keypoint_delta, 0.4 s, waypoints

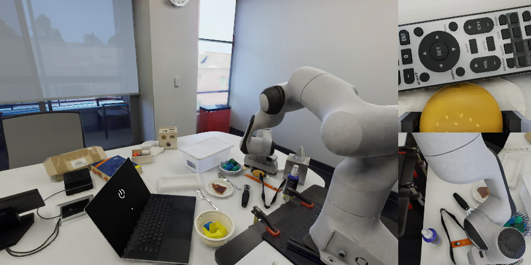R 385 636 1061, 0 100 0, 76 -1 -65, 72. Camera 651, 1 34 94, 100 -3 0

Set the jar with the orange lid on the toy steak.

R500477499503500498497501504
